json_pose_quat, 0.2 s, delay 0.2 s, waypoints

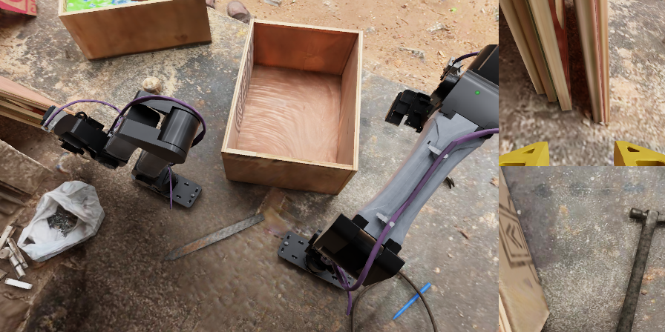R 281 -280 313, 47 -2 -88, -1 -100 2, 93. L 2 524 99, 18 91 -37, 97 -10 23, 30. Camera -166 -124 866, 35 18 -92, 46 -89 0
{"right": {"position": [0.281, -0.280, 0.313], "rotation": [0.011, 0.970, -0.003, 0.243], "gripper": 0.093}, "left": {"position": [0.002, 0.524, 0.099], "rotation": [0.301, -0.567, -0.601, -0.476], "gripper": 0.030}}

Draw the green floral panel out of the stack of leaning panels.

{"left": {"position": [-0.013, 0.554, 0.083], "rotation": [0.337, -0.532, -0.574, -0.523], "gripper": 0.029}}
